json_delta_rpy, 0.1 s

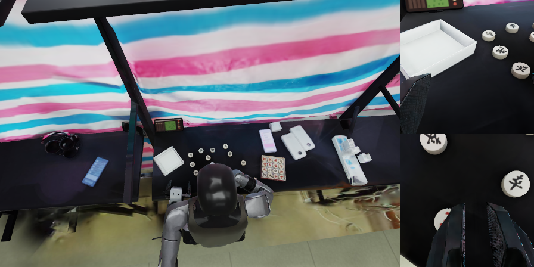R 192 -6 42, 46 33 -82, 59 -80 0, 16. L 164 147 79, 95 -13 -29, -15 -99 -3, 82. Camera -112 50 1071, 47 -1 -88, -6 -100 -2

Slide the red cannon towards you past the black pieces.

{"right": {"position": {"x": 11.0, "y": -15.4, "z": 13.4}, "rotation": {"roll": 2.1, "pitch": -2.8, "yaw": -0.1}, "grip": 0.69}}
